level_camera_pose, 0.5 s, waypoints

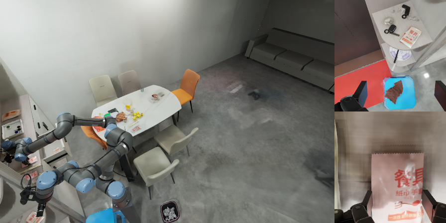R -1369 1456 766, 1 100 0, -65 0 76, 68. L -730 1044 273, -47 87 -15, -27 2 96, 88. Camera 1470, 0 70 71, 100 0 0
R158864441501600500435500576068 L317761318453587485473502596088

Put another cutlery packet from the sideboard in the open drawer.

R165850462500600500485500599043
